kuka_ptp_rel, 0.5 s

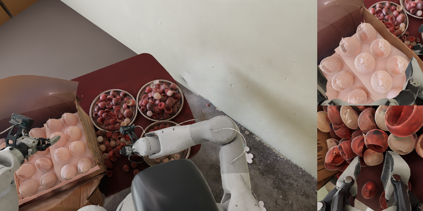R joints 5 -86 -31 -98 81 27 -3, 330 181 28, 15 59 -79, 22 -80 -55, 34. L joints 128 -29 -162 -118 -7 -19 -76, 360 439 342, 75 -30 -58, -39 -92 -2, 126. Camera 43 17 1169, 42 -3 -91, -9 -100 -1

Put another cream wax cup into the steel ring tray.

R: PTP_REL {A1 0.33, A2 0.49, A3 0.21, A4 -0.35, A5 0.07, A6 -0.05, A7 0.06}
R: GRIP(0.0)
